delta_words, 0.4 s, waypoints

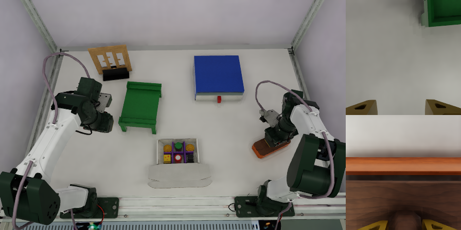R 373 899 397, 0 100 1, 91 -1 42, 20. L -254 801 416, 4 97 25, 99 0 -17, 30. Camera 954, -1 87 50, 100 1 0

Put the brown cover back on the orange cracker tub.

R right 2 down 6 away 2 tipaway 0 close 6 L up 1 tipaway 0 open 1
